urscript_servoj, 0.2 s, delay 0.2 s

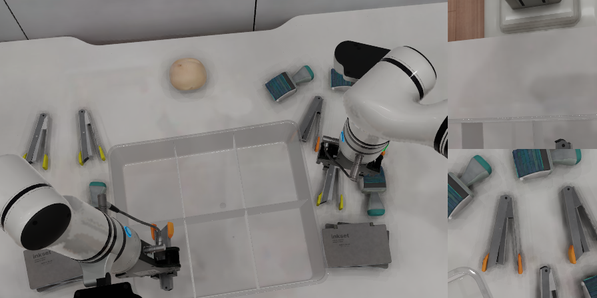R joints 72 100 36 38 80 -69 -122, 409 -153 66, 5 -4 -100, -35 -94 2, 46. L joints -54 -77 150 86 -92 -55 132, 279 127 94, -8 -28 -96, -3 96 -28, 18. Camera 162 54 939, 32 -3 -95, -10 -99 0
servoj([1.2589, 1.7468, 0.6205, 0.6701, 1.3891, -1.1985, -2.1327]) # right
rq_move(70) # right
servoj([-0.9347, -1.3361, 2.6126, 1.4930, -1.6004, -0.9599, 2.3028]) # left
rq_move(184) # left

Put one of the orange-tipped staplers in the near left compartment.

servoj([1.2514, 1.8070, 0.6095, 0.5871, 1.3657, -1.1229, -2.1629]) # right
rq_move(73) # right
servoj([-0.9101, -1.3917, 2.6364, 1.4283, -1.5783, -0.9247, 2.3416]) # left
rq_move(248) # left
